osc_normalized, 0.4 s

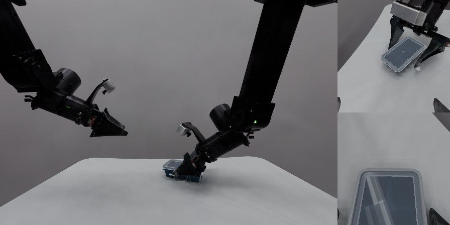R 411 -44 29, 31 76 -57, 92 -39 -2, 87. L 378 121 146, 32 -84 -44, -94 -34 -5, 88. Camera -36 -7 202, 100 0 -3, 0 -100 -1

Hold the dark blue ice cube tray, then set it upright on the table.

[0.007, 0.007, -0.010, 0.002, -0.004, -0.002, -1.00, 0.000, 0.000, 0.000, 0.000, 0.000, 0.000, -1.00]
